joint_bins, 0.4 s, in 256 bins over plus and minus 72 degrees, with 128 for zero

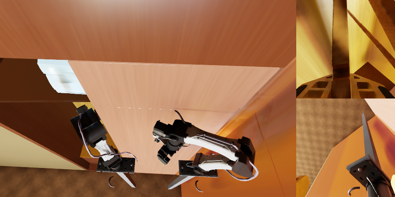R joints 66 69 57 -79 -8 16, 47 -61 147, -15 4 -99, 76 -64 -14, 94. L joints 39 98 34 7 62 57, 327 308 75, 76 -52 -39, -59 -81 -7, 12. Camera -171 42 985, 54 2 -84, 5 -100 0

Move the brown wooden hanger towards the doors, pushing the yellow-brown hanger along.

128 128 128 128 128 128 255 128 128 128 129 128 128 18
